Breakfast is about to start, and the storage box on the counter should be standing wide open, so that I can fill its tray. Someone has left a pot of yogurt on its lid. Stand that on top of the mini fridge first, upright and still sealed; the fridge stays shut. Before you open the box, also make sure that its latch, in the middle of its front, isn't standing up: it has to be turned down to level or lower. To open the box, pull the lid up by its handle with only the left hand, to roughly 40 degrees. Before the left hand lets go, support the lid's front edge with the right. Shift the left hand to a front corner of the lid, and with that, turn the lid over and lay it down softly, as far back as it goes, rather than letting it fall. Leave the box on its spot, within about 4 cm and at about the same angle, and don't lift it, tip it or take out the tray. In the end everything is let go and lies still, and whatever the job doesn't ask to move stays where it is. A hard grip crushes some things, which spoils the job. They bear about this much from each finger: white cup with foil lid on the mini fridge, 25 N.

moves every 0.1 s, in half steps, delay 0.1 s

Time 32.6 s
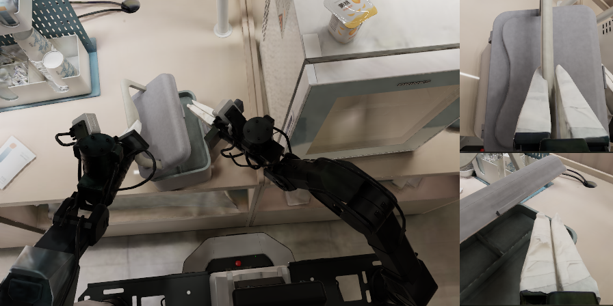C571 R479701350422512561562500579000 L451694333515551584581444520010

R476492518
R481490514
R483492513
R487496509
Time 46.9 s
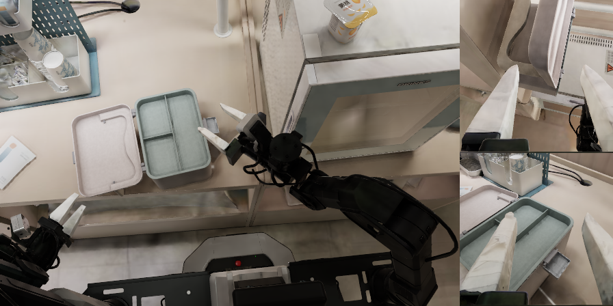C571 R491693338422512562562500578057 L414727298542524587504403525058

L493496491
L496498496
hold
hold
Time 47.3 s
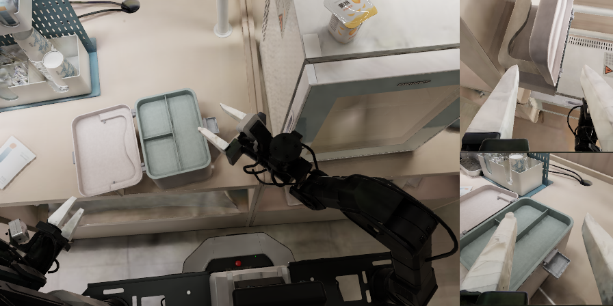C571 R491693338422512562562500578057 L413727297541524588503403525058

hold
hold
hold
hold
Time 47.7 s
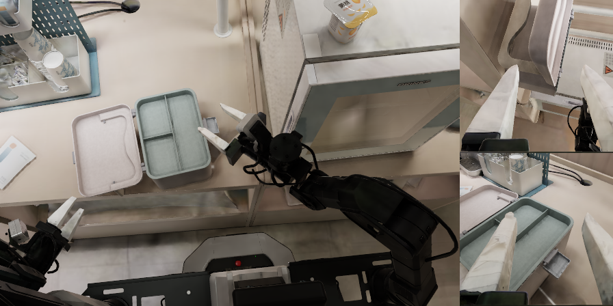C571 R491693338422512562562500578057 L413727297541524588504403525058

hold
hold
hold
hold
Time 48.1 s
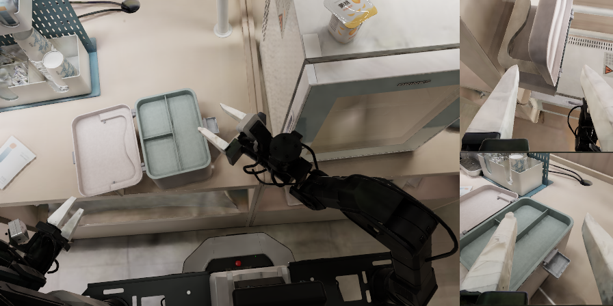C571 R491693338422512562562500578057 L413727297541524588504403525058

hold
hold
hold
hold
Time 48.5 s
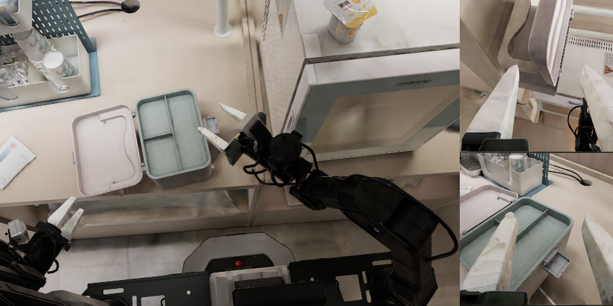C571 R491693338422512562562500578057 L413727297541524588504403525058

done
